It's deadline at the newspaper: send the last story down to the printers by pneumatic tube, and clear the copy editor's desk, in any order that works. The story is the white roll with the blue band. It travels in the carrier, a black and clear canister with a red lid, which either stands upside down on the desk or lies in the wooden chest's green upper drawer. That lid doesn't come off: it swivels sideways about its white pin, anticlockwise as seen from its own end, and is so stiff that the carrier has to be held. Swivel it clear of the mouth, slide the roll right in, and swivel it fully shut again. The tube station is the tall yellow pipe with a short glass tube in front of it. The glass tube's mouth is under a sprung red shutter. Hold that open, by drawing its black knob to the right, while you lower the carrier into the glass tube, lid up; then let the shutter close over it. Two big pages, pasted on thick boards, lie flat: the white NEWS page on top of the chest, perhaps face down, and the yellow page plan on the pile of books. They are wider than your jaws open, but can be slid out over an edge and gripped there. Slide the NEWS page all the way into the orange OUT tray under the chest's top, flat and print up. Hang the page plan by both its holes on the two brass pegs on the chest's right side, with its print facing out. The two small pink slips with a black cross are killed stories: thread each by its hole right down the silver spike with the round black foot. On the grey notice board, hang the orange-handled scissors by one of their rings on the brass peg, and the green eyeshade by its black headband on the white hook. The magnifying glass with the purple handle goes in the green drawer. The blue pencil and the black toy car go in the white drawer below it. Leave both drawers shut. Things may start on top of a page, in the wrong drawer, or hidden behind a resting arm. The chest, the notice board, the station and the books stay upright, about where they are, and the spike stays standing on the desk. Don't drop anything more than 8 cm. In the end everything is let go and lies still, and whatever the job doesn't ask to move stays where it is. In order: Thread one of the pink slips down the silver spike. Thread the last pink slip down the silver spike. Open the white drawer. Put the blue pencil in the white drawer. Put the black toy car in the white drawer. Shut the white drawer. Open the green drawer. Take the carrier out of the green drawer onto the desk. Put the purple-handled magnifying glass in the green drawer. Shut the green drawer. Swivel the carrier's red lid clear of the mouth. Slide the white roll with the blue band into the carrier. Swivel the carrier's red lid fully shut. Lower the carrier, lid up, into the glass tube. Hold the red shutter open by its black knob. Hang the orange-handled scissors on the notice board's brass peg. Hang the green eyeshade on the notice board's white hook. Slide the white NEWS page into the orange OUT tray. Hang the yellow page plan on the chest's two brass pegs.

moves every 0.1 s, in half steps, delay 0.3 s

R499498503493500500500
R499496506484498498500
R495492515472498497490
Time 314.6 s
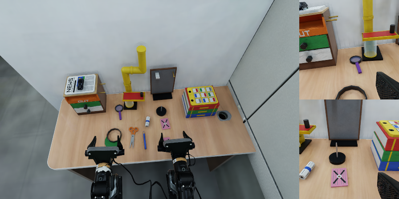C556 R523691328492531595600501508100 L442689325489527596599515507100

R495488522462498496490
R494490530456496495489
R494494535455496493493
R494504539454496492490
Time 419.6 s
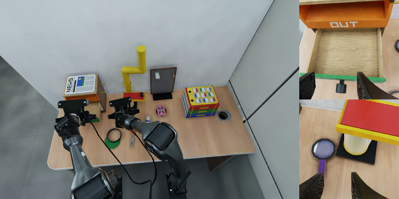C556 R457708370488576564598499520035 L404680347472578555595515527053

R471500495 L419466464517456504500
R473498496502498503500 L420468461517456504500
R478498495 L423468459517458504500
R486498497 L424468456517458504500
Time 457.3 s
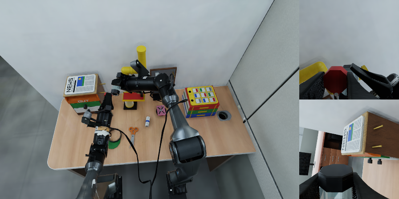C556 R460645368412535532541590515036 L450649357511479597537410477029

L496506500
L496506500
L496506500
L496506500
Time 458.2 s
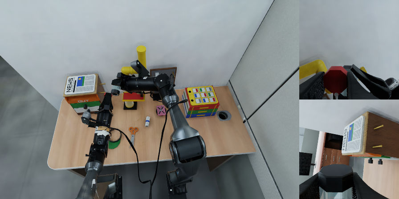C556 R460645368412534532540590514036 L450649357510479597534409477029

L500504500
L498504501
L498504501
hold
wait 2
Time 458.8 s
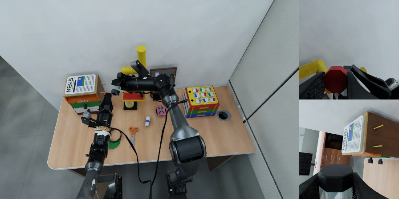C556 R460645368412534532540590514036 L450649357510479597534409477029

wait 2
L500502500498500501518
L500502500498500501518
L500502500500500500515
L508492497
L508490497506504501500
L508490497506502501500
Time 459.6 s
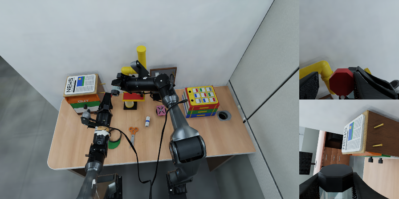C556 R460646368411534531540590514036 L449651358509482598534408481046

L508492497
L504496488
L501500480
L502506466501502502500
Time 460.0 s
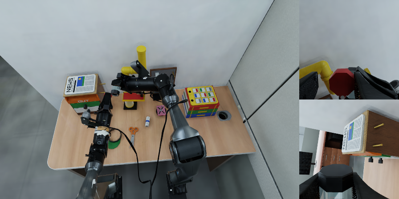C556 R460645368411534531540590514036 L449650358509481598534408479046

L504510455499504503500
L523526461490508511500
L539542472480512517500
L549556480474514526500
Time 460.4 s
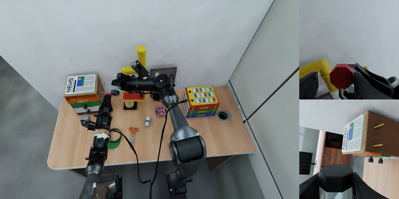C556 R460645368411534531540590514036 L449651353510480597534409478046

L552562481470516531500
L547564481471514536500
L541562478473512539500
L530558495472510537500
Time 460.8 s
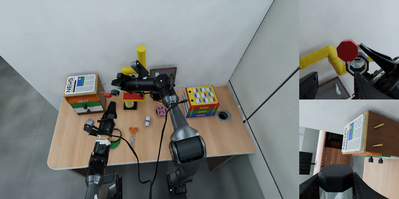C556 R460645368411534531540590514036 L457660348521496598546412487046

L524556511472506537500
L522548526471506536500
L523546540468506535500
L524548541467508533500
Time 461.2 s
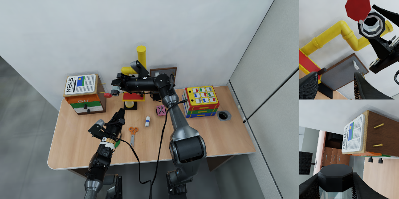C556 R460645368411534531540590514036 L463670347526516595563423496046

L527548538468510535500
L532550531470510534500
L535550528471512536500
L536552522472514537500
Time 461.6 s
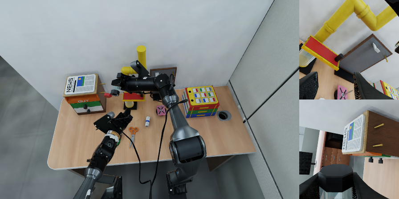C556 R460645368411534531540590514036 L467679353526539588576435506046

L535554518473514539500
L536550512475516538500
L537550509476516537500
L538550504476518537500
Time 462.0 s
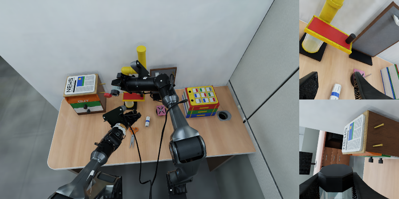C556 R460645368411534531540590514036 L472689356524558578587452508046

L538550499475518535500
L537548495475520535500
L535544492477518534500
L524530494485512524500
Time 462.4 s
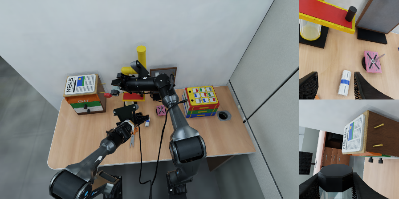C556 R460645368411534531540590514036 L479700356518575564597474503046

L519524492487510520500
L517518494489510519500
L519516492490510518500
L517514494491508515500
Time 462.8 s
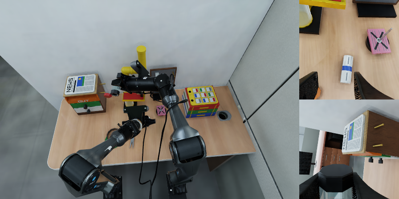C556 R460645368411534531540590514036 L483706354512583555599489496046

L513510494493506512500
L509508496494506509500
L511506495494506509500
L511506495494504509500
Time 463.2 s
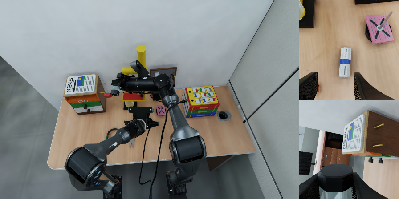C556 R460645368411534531540590514036 L485709353508586550600496491046

L511506495495504510500
L508500497497502507500
L504496500
L501494502
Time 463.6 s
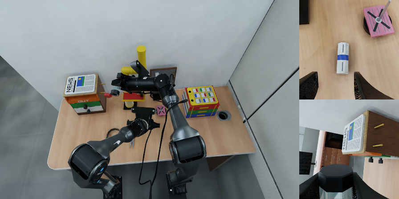C556 R460645368411534531540590514036 L487711352506588547599500488046

L501492502
L501492502
L501494502
L503494501
L503496501
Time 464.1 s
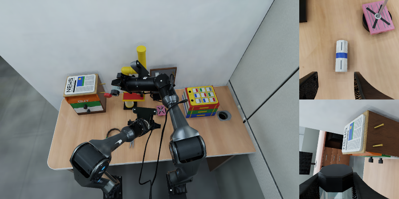C556 R460645368411534531540590514036 L487711352505588546599502487046

hold
hold
hold
hold
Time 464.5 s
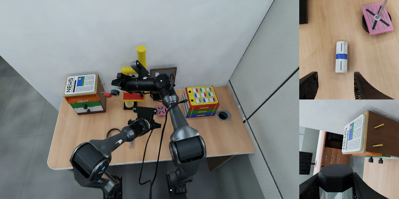C556 R460645368411534531540590514036 L487711352504588547599502487046

hold
hold
hold
L499500498
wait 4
L499512503
L502522506
L503542512497502499500
L503554515
L500548512
L498542511
L498536511
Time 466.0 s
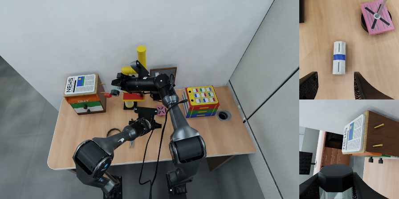C556 R460645368411534531540590514036 L489716354505589546599502486046

L498536511
L497528507
L496524505
L495522503
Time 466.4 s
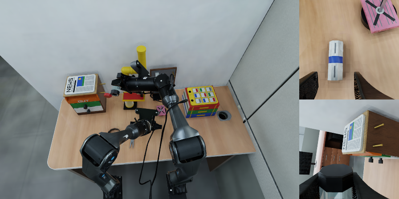C556 R460645368411534531540590514036 L489721356505589546599502486046

L495524503
L494522502
L494522502
L494522502
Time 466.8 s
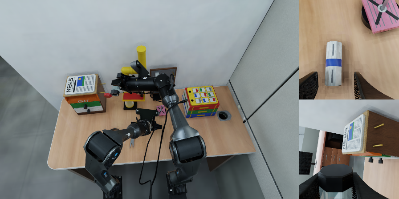C556 R460645368411534531540590514036 L489724357505589546599502486046

L494518502
L494514499
L493510497
L493508497
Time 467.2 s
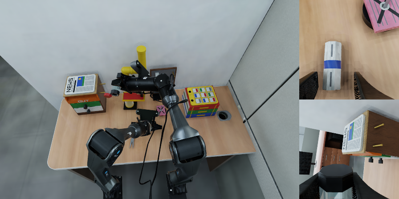C556 R460645368411534531540590514036 L490726357505589546599502486046

L493508497
L493508497
L495508496
L496506498
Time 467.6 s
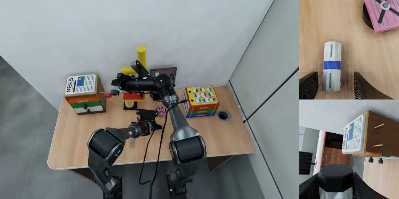C556 R460645368411534531540590514036 L489726357505589546599502486046

hold
hold
hold
hold
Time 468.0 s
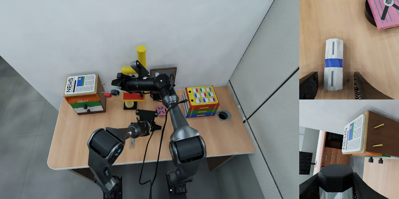C556 R460645368411534531540590514036 L489727357505589546599502486046

L500500500500500500494
L500500500500500500494
L500500500500500500488
L500500500500500500488
L500500500500500500488
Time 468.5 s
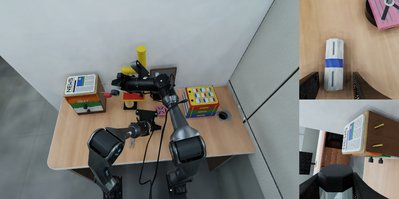C556 R460645368411534531540590514036 L489727357505589546599502486041

L500500500500500500488
L500500500500500500488
L500500500500500500488
L500500500500500500489
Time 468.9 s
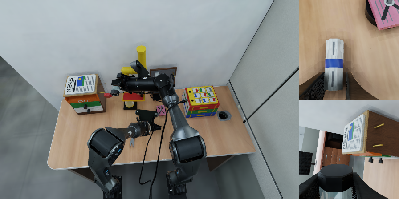C556 R460645368411534531540590514036 L489727357505589546599502486022

L500500500500500500494
L500486500500500500494
L500472500500500500494
L494452499502504506504
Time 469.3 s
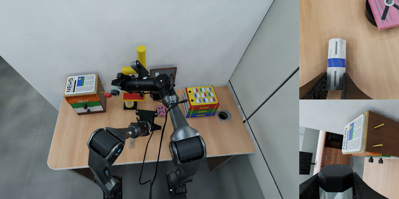C556 R460645368411534531540590514036 L489727357505589546599502486021

L489434502503506508500
L473436506508514519500
L461448506509522525500
L449458507510528534500
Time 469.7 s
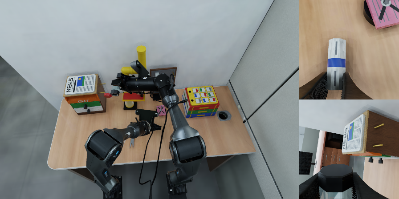C556 R460645368411534531540590514036 L487722356504589545598505482021

L444464505510532537500
L439468501508532542500
L438470500508532542500
L438468500507530543500
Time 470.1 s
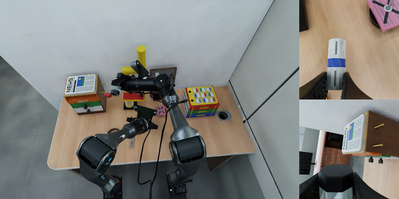C556 R460645368411534531540590514036 L480715357496587549592522468021

L437468498507530543500
R506510506492504503490 L437466498505530544500
R510520512485506503490 L436466496505528544500
R520540523473514506490 L436464496503528546500
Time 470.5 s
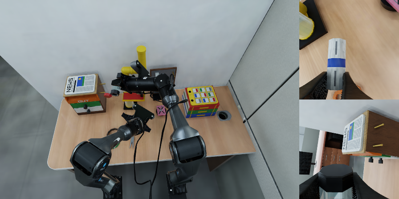C556 R460645368411534531540590514036 L472711358488584553580540455021

R526558533462520508490 L436464496503528546500
R532572539454524511490 L435464495502526547500
R533578540453526512490 L436462494502524547500
R537576538454526513490 L435462492502524547500
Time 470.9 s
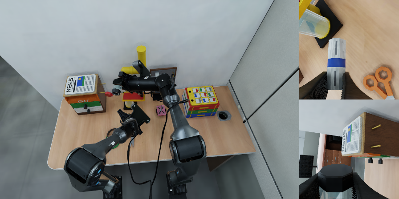C556 R462648370412535533538592504036 L463706357478579557560557444021

R537574538455528512490 L435460492500524548500
R539574534455528512490 L437460491498522549500
R540574532455528512490 L437458491498520549500
R540576529455528512490 L437458488497520550500
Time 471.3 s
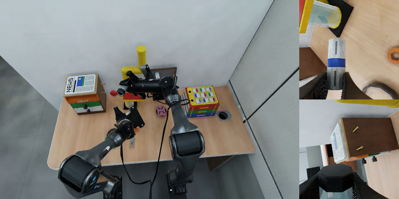C556 R468660376415538536530592474036 L452701357468571562532570436021

R541576526455530512490 L436458486497518550500
R540576522457530514490 L441456486494518549500
R541574519457528514490 L444456487494518549500
R525574510455526515490 L461452494494522547500
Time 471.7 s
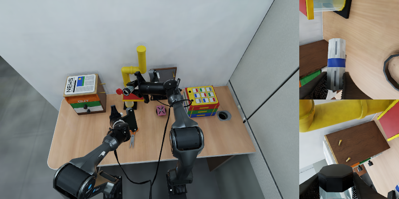C556 R474670380418541540519585451036 L443695355458563565505573432021

R509574499452522514490 L478452502496524545500
R486576483450518515490 L492450510495528544500
R469576470449514517490 L499448513497528543500
R459576462448512515490 L507442515497530543500
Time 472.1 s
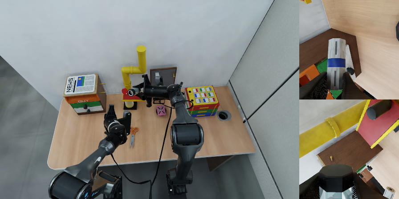C556 R478678381420544542506575434036 L439689355453556569481570431021

R455576456446510516490 L511438517498530542500
R458576453447510513490 L511434517499528543500
R461576451445512511490 L511434517499528543500
R467566457453510509490 L513436516499526543500
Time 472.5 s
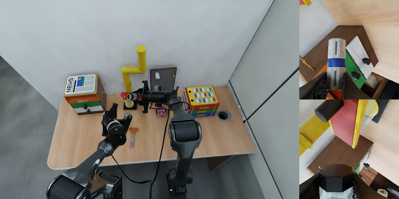C556 R473688376419547536495555417036 L439684357454548575454559433021

R475554461461510506490 L514440515500524540500
R481546467467508505490 L523460514502516529500
R484544468469506503490 L529478512503508519500
R488536474478504502490 L523486509504502509500
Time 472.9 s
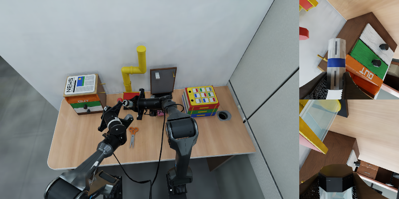C556 R467696370418550529488534407036 L442677359457541581432544442021

R491530479481504500490 L521494510503500505500
R494526483486502500490 L518496510
R494524483486502500490 L519498511
R495524482487502501490 L518496510506498501500
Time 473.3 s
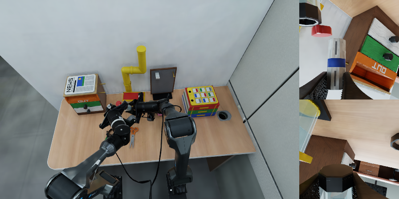C556 R465700368418551526485525404036 L446676360458538583426538445021

R496522483488502500490 L514494507506498501500
R496524483487502501490 L513492508506496501500
R494524483486500500490 L513492508506496501500
R491526479484500501490 L514492507
